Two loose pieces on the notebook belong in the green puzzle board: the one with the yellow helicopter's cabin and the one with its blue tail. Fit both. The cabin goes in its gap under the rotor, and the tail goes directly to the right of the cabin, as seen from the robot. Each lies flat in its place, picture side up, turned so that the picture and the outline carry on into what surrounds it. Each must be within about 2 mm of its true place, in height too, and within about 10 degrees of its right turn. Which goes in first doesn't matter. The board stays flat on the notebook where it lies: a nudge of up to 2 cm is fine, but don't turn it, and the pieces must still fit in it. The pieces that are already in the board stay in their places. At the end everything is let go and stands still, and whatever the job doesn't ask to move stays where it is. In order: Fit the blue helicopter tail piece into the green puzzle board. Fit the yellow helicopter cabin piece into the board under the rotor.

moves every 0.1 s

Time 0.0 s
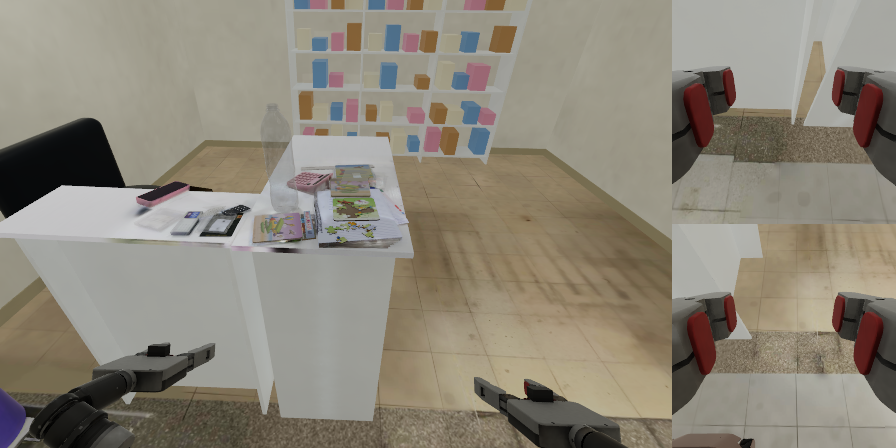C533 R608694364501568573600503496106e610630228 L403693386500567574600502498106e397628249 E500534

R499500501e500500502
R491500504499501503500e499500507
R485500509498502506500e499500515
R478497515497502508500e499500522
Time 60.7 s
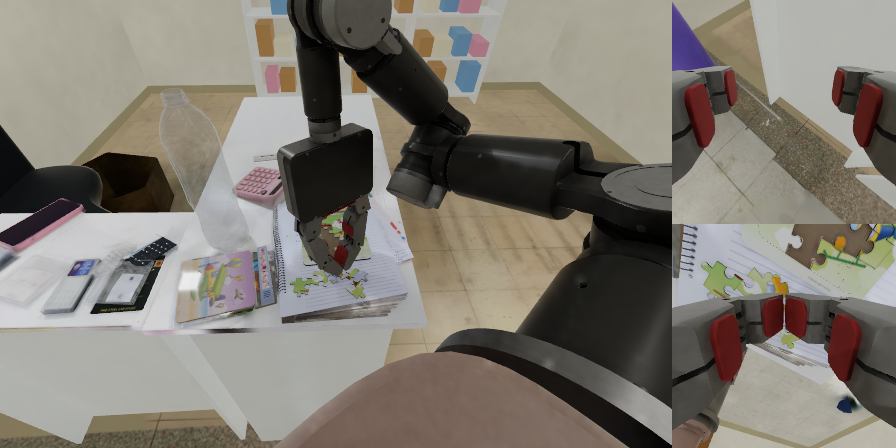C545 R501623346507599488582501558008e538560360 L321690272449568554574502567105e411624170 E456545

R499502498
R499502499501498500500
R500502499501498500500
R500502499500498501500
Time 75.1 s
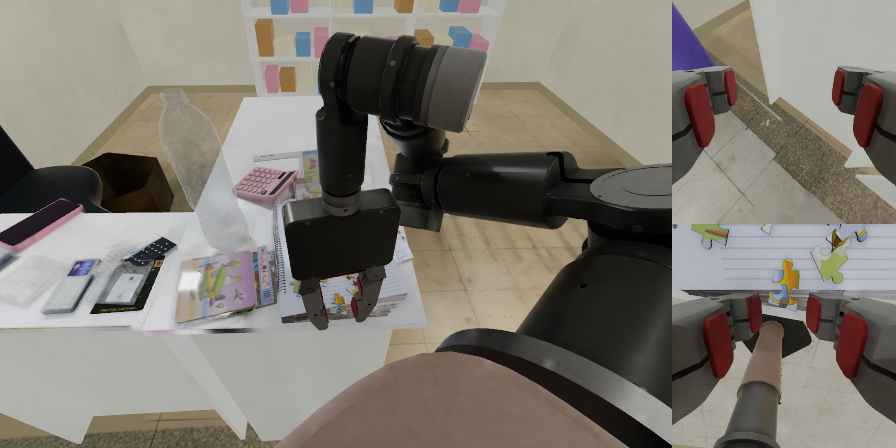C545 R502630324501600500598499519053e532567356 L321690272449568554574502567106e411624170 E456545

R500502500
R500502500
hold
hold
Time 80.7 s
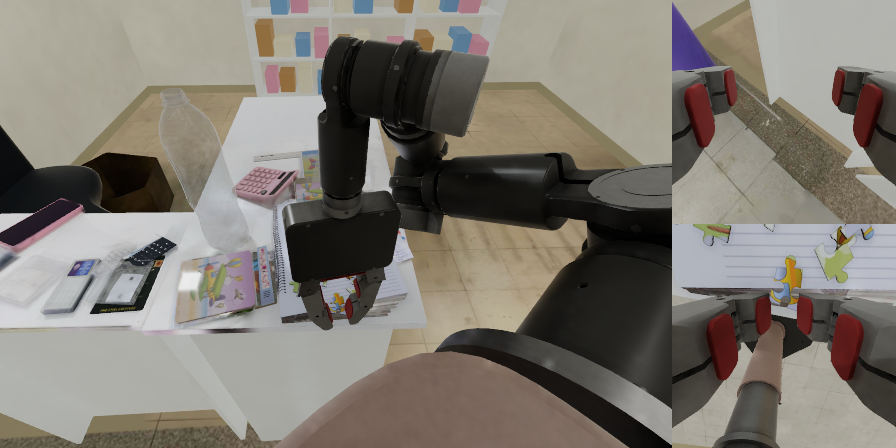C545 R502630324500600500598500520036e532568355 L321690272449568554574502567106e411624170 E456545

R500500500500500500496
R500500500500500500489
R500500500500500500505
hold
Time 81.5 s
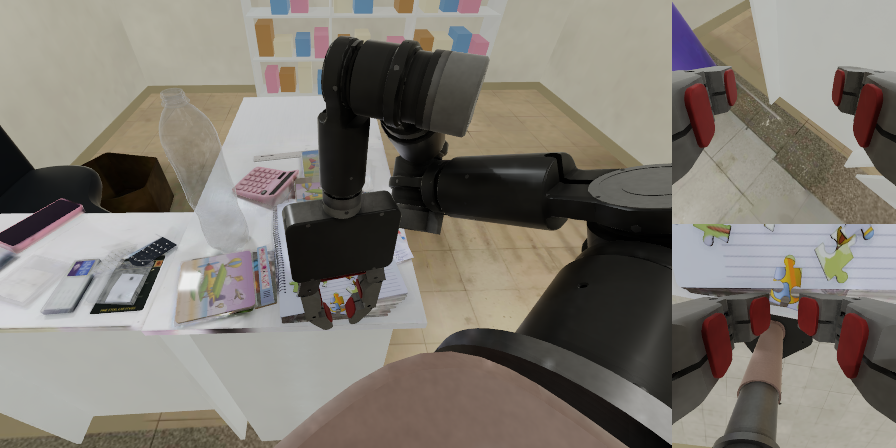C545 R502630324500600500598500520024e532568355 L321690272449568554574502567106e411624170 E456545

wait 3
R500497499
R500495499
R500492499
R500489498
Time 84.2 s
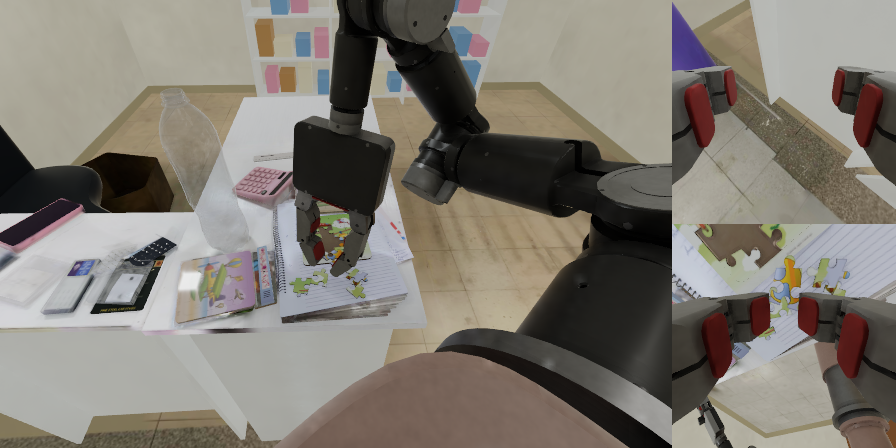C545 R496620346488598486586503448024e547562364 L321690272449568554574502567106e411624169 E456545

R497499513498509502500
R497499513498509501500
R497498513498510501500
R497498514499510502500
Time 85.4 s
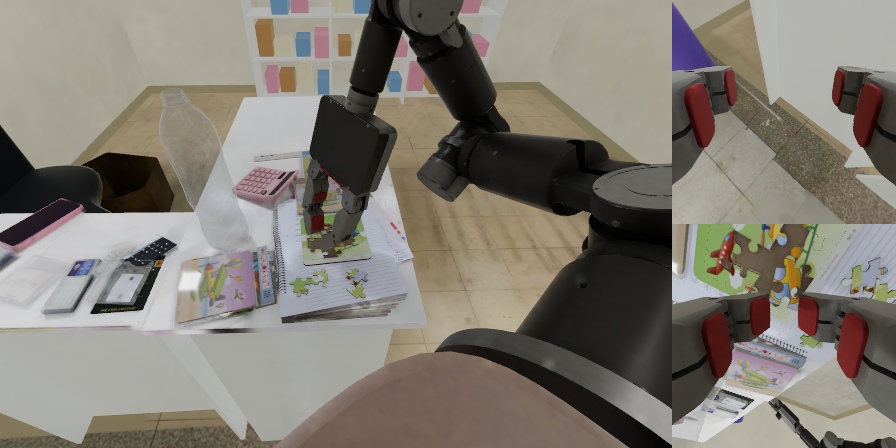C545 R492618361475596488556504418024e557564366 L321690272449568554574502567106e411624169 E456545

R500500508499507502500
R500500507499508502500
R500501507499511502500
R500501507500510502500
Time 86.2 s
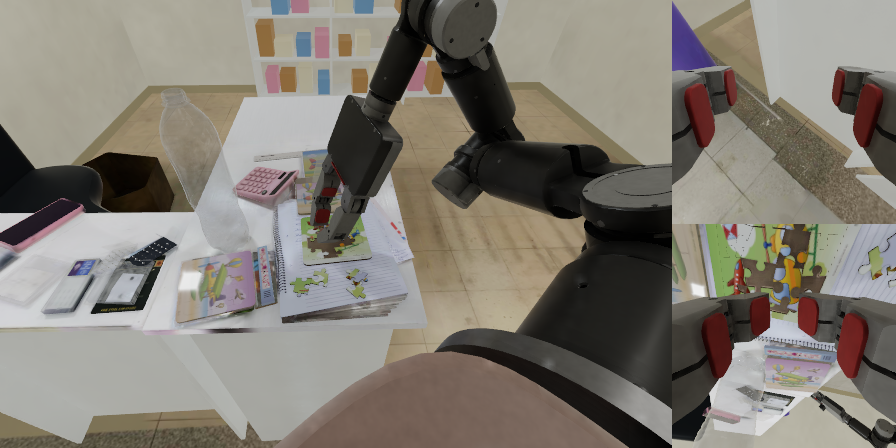C545 R493619366466594494531505405024e564569367 L321690272449567554574502567106e411624170 E456545

R503503501500504501500
R503503501
R503502501
R503502500
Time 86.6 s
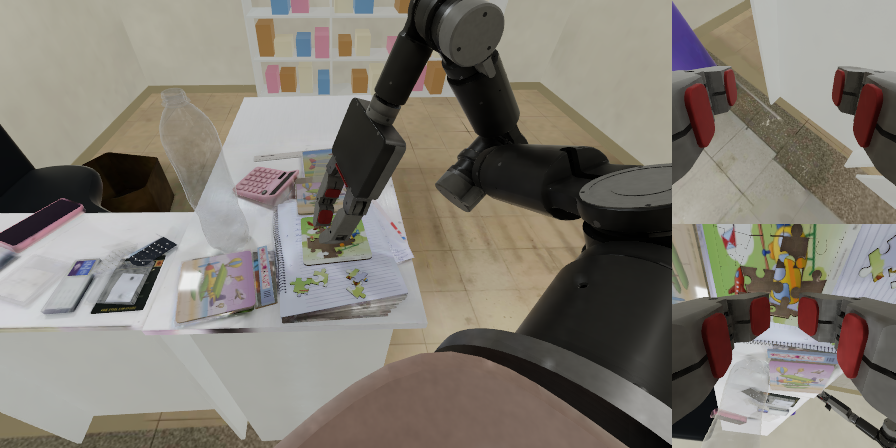C545 R494620367465594495527505404024e566570367 L321690272449567554574502567106e411624170 E456545

R502502500
R502502500
R502502500
R502502500
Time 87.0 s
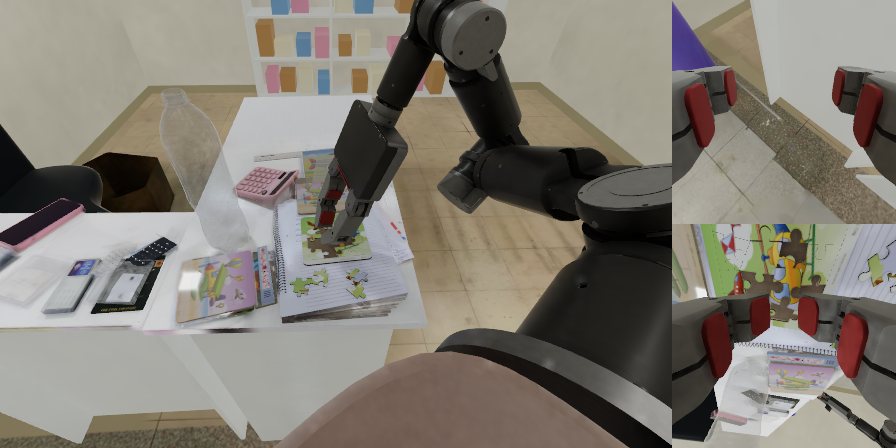C545 R495621367465594496527505404024e567571367 L321690272449567554574502567106e411624169 E456545

R501502500
R501502500
R502501500
R502501500
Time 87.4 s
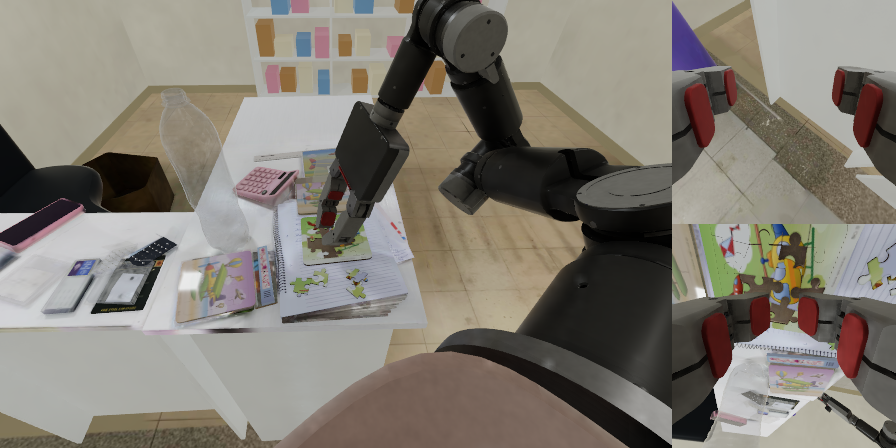C545 R495622367465594496527506404024e568572367 L321690272449567554574502567106e411624169 E456545

R502502500
R502502501
R501502501
R501501500
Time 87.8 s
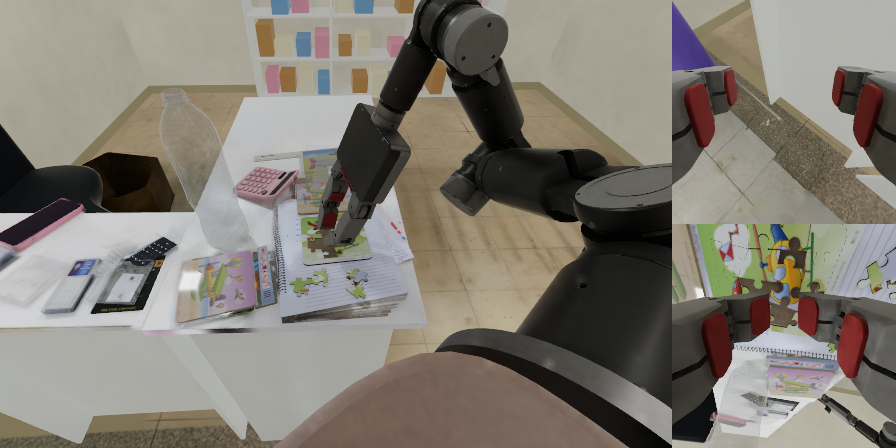C545 R496623367465594496527505404024e569572366 L321690272449567554574502567106e411624169 E456545

hold
hold
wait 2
R501501500
R502502500
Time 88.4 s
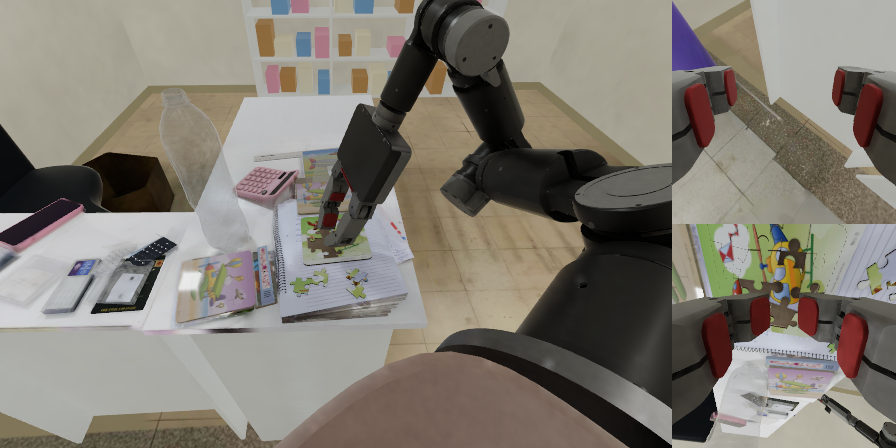C545 R496623367465594496527506404024e569573366 L321690272449567554574502567106e411624169 E456545

R503503500500501500500
R502502500
R502502500
R502502500
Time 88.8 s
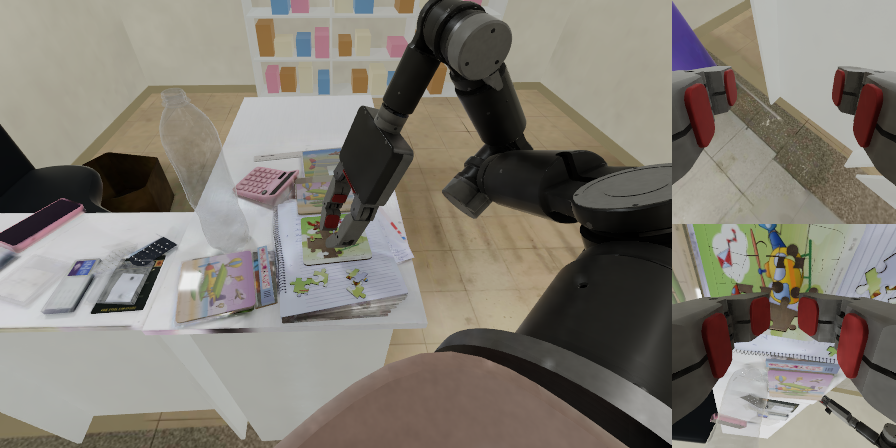C545 R497624367465594496526506404024e570574366 L321690272449567554574502567106e411624169 E456545

R502502500500501500500
R501502500
R502502500
hold
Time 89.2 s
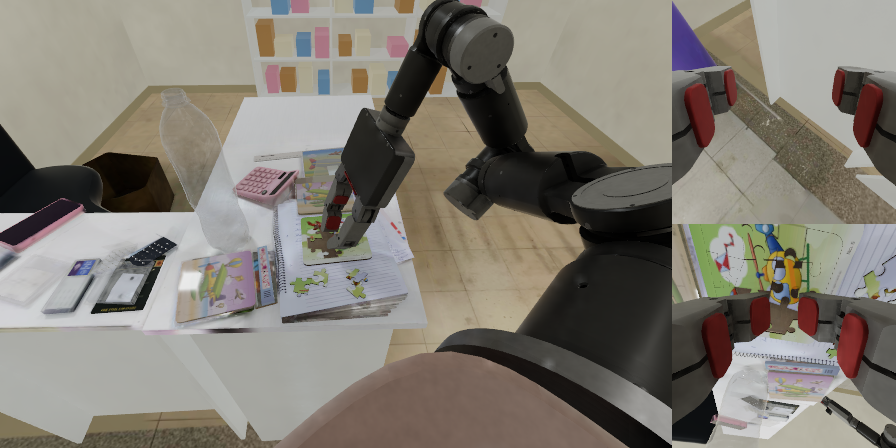C545 R498624367465594496526506404024e571574366 L321690272449567554574502567106e411624169 E456545

R501501500
R501501500500501500500
R502502501
R502502500
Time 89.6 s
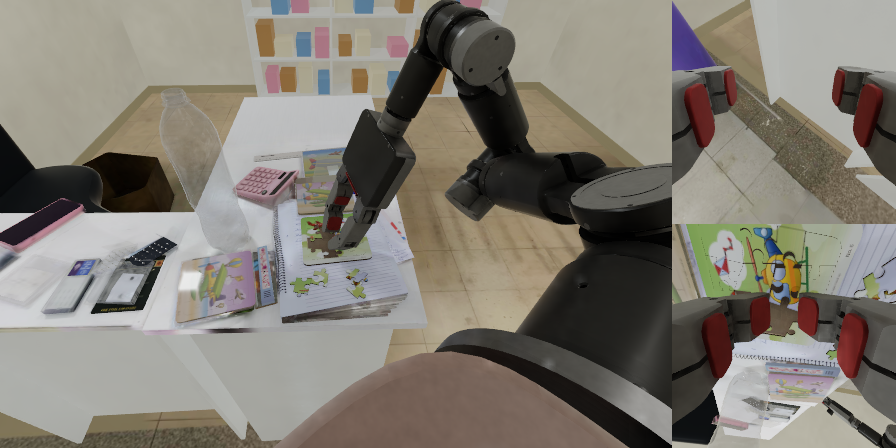C545 R498625367465594496525505403024e571575366 L321690272449567554574502567106e411624169 E456545

R502502500
hold
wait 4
R500500501
R499499501
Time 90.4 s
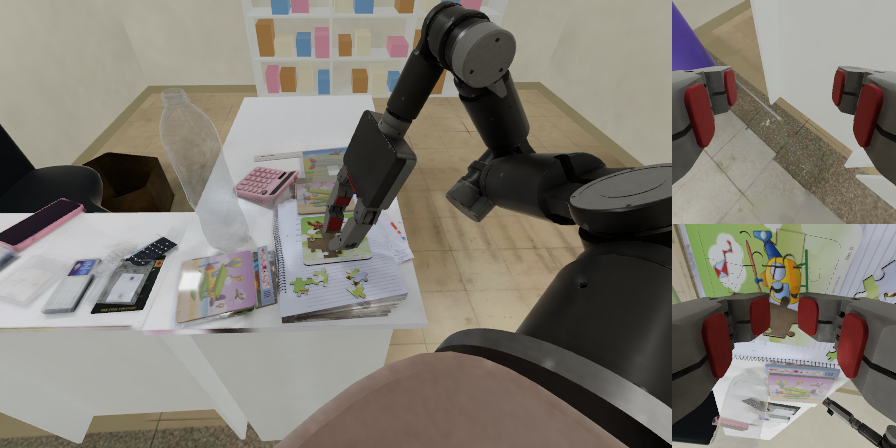C545 R499625367465594496525505403024e572575366 L321690272449567554574502567106e411624169 E456545

hold
hold
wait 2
R500500501
R499499501
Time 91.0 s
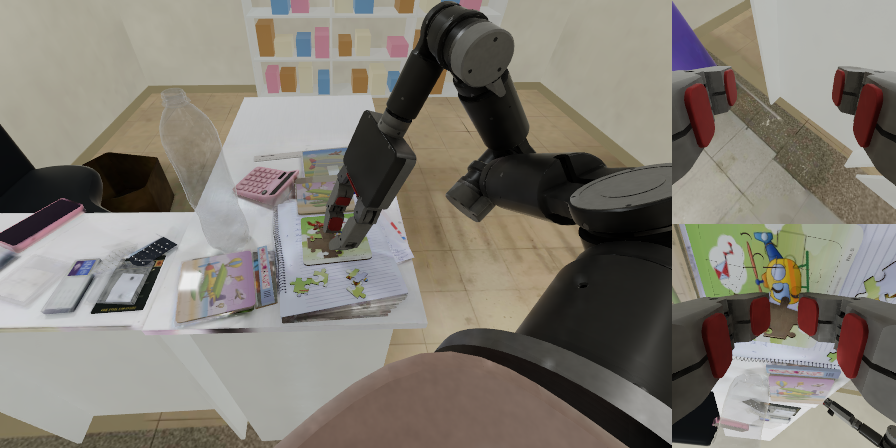C545 R499626367465594496525505403024e572575366 L321690272449567554574502567106e411624169 E456545

hold
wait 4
R499499499
hold
hold
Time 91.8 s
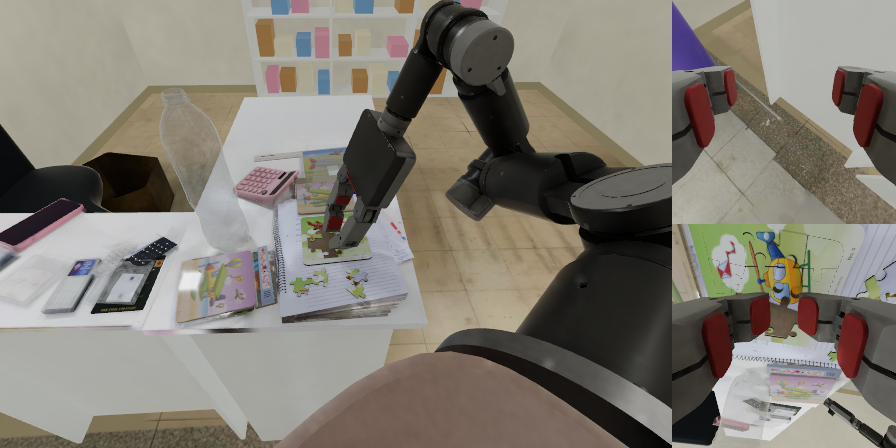C545 R499625367465594496525505403024e571575366 L321690272449567554574502567106e411624169 E456545

hold
hold
hold
R500500499
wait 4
R499500499
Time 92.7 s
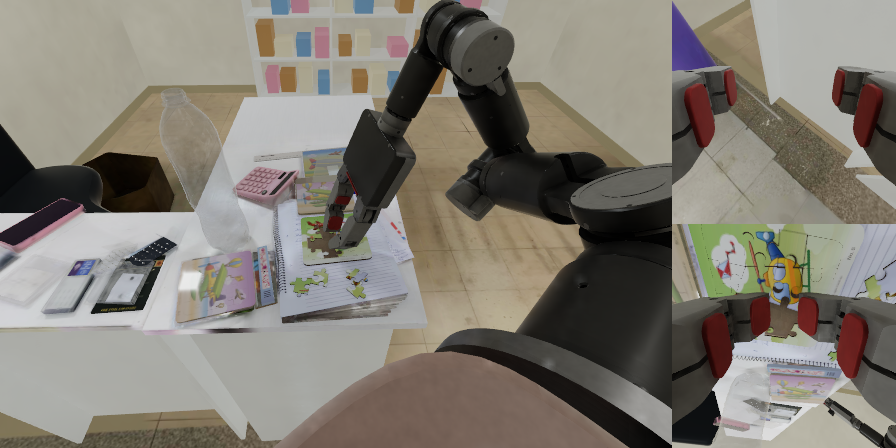C545 R499625367465594496524505403024e571575366 L321690272449567554574502567106e411624169 E456545

hold
hold
hold
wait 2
R500499499500501500522
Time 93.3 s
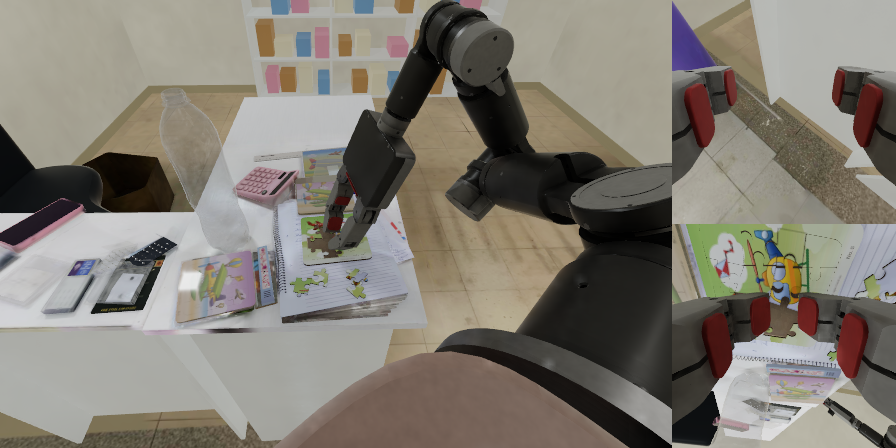C545 R498625367465594496524505403031e571575366 L321690272449567554574502567106e411624169 E456545

R500499499500501500522
R500497500500500500506
R500496500
R500494500
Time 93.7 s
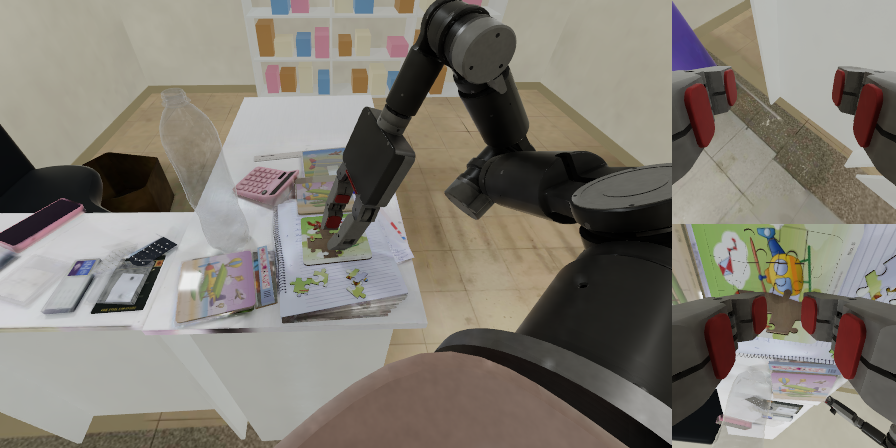C545 R498624367465594497523506403043e571574366 L321690272449567554574502567106e411624169 E456545

R500492500500500500506
R500494500
R500498500
hold
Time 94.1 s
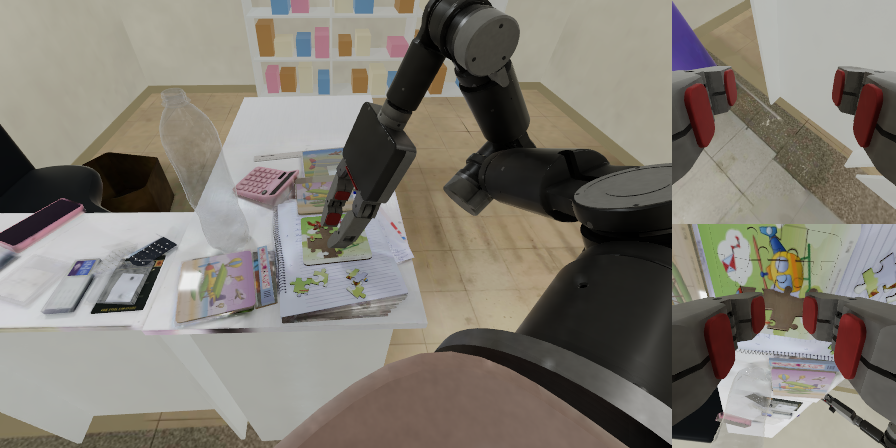C545 R498622368465594497524506403042e570572366 L321690272449567554574502567106e411624169 E456545

hold
hold
hold
hold
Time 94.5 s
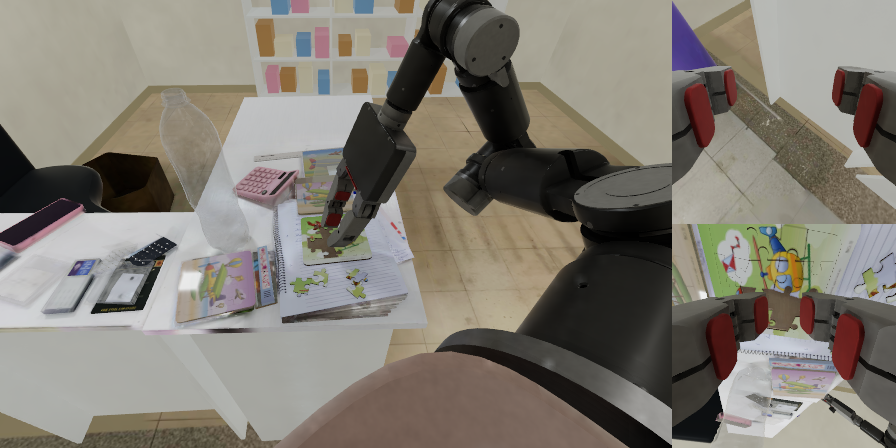C545 R498622368465594497524506403042e570572366 L321690272449567554574502567106e411624169 E456545

R500500499500500500505
hold
hold
R500500500500500500507
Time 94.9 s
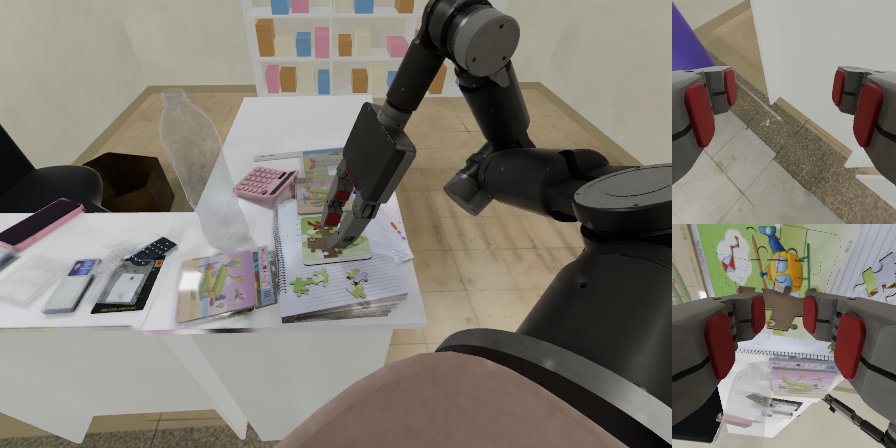C545 R498622367465594497524506403044e570572366 L321690272449567554574502567106e411624169 E456545

hold
hold
R500500500500500500507
hold
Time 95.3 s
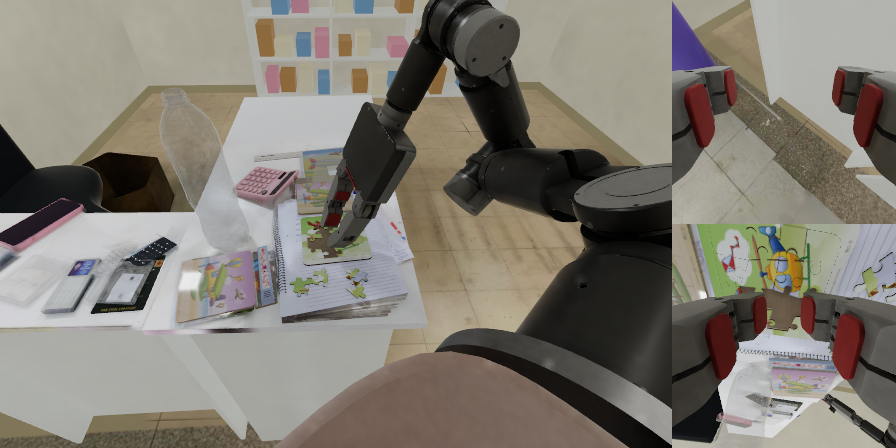C545 R498622367465594497524506403042e570572366 L321690272449567554574502567106e411624170 E456545

hold
R500500500500500500505
R500491499501495495540
R500481499502490490540
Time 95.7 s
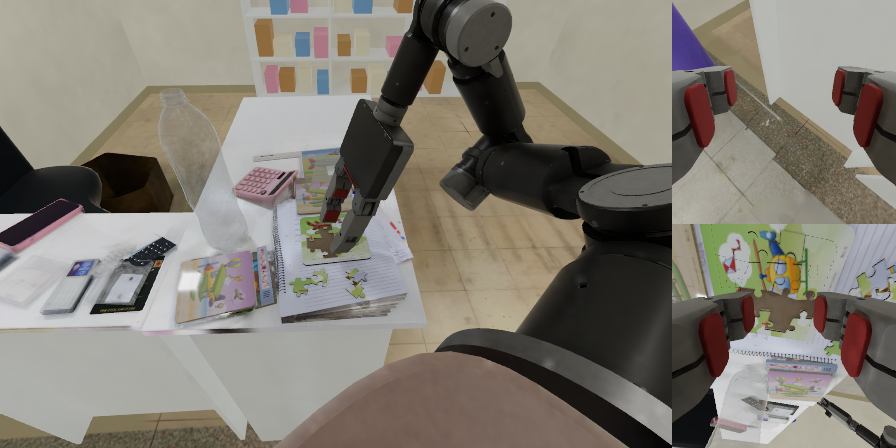C545 R499620367470595496529505404077e566568367 L321690272449568554574502567106e411624169 E456545

R499477496503488489536
R499478494503488489524
R499481491503488489510
R499482489504488489500
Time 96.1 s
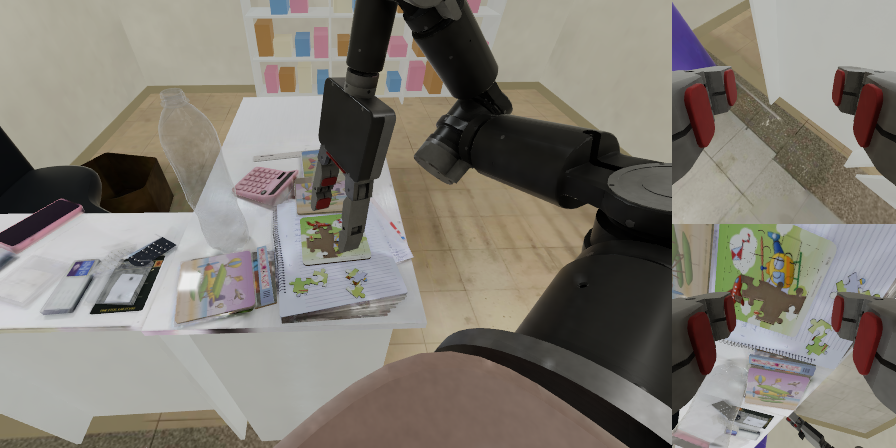C545 R499612364488599496546502411106e552553365 L321690272449568554574502567106e411624169 E456545

R500484487505488489500
R500485485505488490500
R499491491503493494500
R499497497
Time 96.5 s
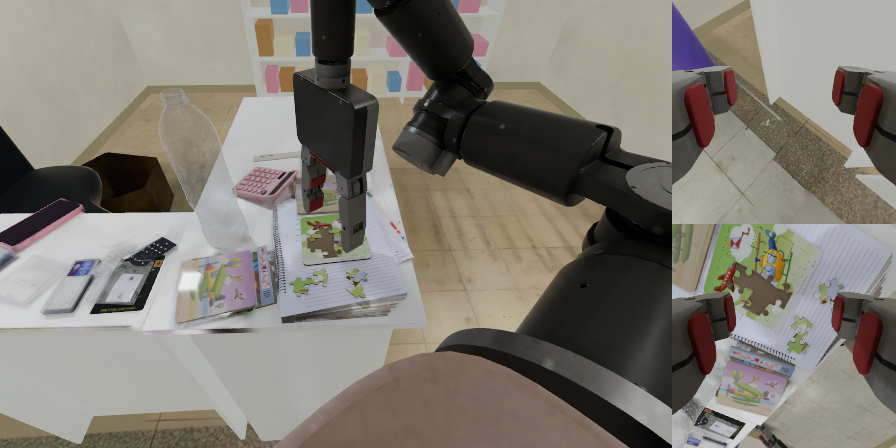C545 R498607359499600500557501418106e541545361 L321690272449568554574502567106e411624169 E456545

hold
hold
hold
hold
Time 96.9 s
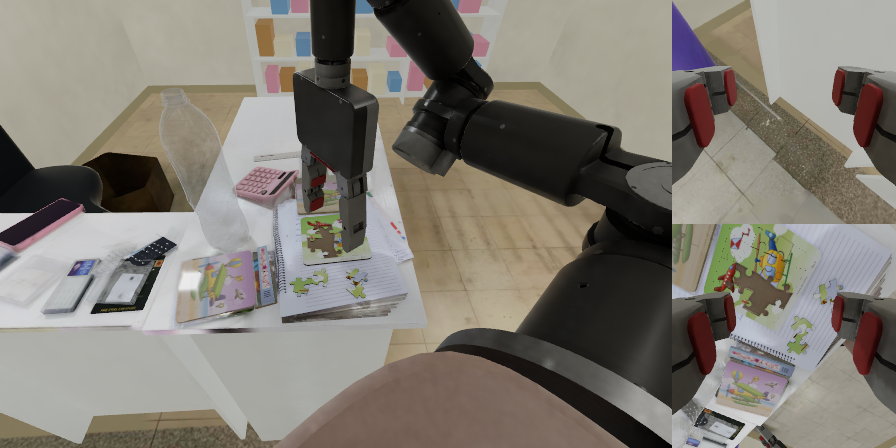C545 R498607359499600500557500418106e541545361 L321690272449568554574502567106e411624169 E456545

hold
hold
hold
hold
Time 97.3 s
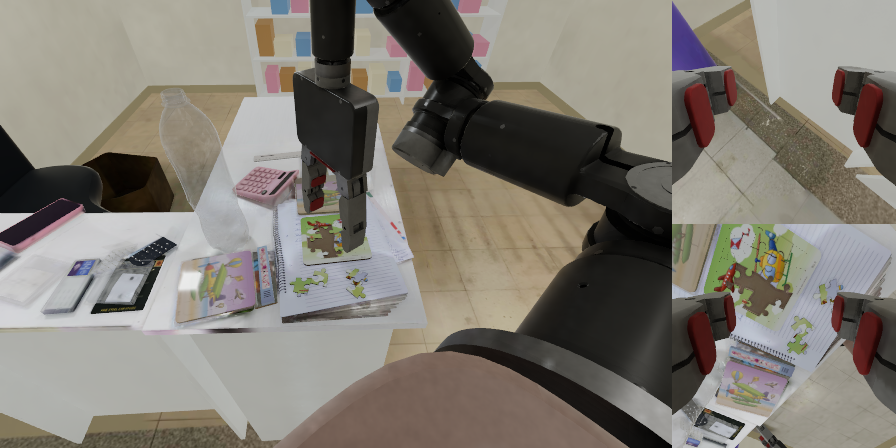C545 R498607359499600500557500418106e541545361 L321690272449568554574502567106e411624169 E456545

hold
hold
hold
hold
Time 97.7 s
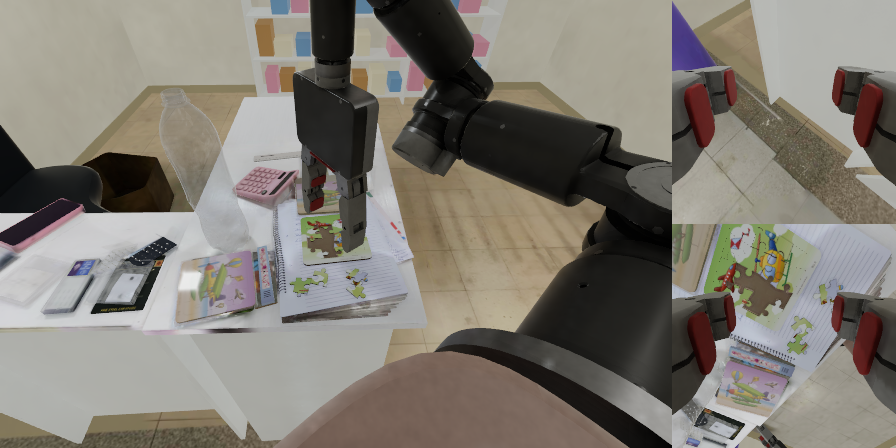C545 R498607359499600500557500418106e541545361 L321690272449568554574502567106e411624169 E456545

done
